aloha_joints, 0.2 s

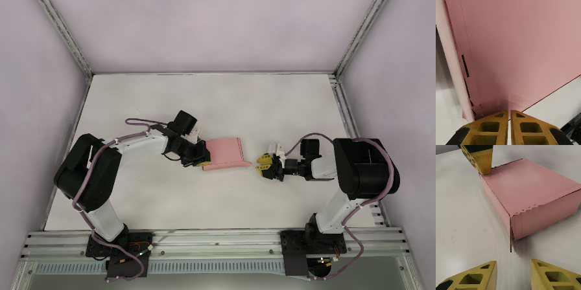R joints -2 101 24 20 -68 -48, 262 -157 38, 23 92 -31, 95 -28 -13, 24. L joints -33 102 59 -25 30 -43, 271 29 53, 0 -60 -80, 7 -80 60, 0. Camera -112 -3 852, 49 -1 -87, -1 -100 0
[-0.571, 1.775, 1.027, -0.433, 0.526, -0.753, 0.00, -0.027, 1.760, 0.410, 0.357, -1.180, -0.831, 0.25]

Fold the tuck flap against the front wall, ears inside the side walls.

[-0.565, 1.768, 1.035, -0.400, 0.550, -0.745, 0.00, -0.028, 1.778, 0.394, 0.406, -1.188, -0.835, 0.26]
